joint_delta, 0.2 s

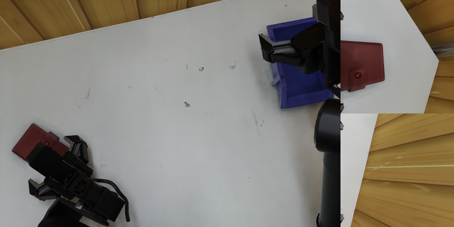R joints 0 -11 -15 -135 21 74 52, 455 -321 222, 78 23 -59, 27 -96 -1, 107. L joints 13 14 -30 -110 40 13 79, 337 194 26, 54 53 -66, 64 -76 -8, 107. Camera 203 -48 954, 18 -4 -98, -23 -97 0

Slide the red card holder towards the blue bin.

L513495492499486464486500
